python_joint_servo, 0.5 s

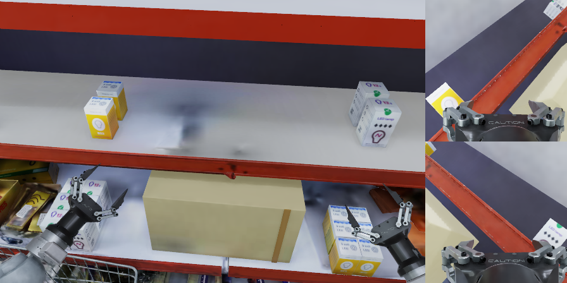R joints -15 -11 -44 114 32 31 31, 521 -378 322, 94 29 19, 9 -74 67, 100. L joints 14 -9 33 -108 -27 -21 -18, 589 242 315, 84 -51 18, -24 -64 -73, 95. Camera 2 11 913, 77 -3 -63, -2 -100 2
right.servo_j([-0.261, -0.190, -0.776, 1.993, 0.561, 0.537, 0.536])
right.gripper.move(0.100)
left.servo_j([0.241, -0.165, 0.580, -1.889, -0.476, -0.359, -0.306])
left.gripper.move(0.095)

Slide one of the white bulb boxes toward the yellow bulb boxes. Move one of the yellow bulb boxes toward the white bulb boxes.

right.servo_j([-0.121, -0.299, -0.582, 2.269, 1.259, 0.323, 0.505])
right.gripper.move(0.096)
left.servo_j([0.127, -0.133, 0.452, -2.151, -1.055, -0.070, -0.459])
left.gripper.move(0.093)
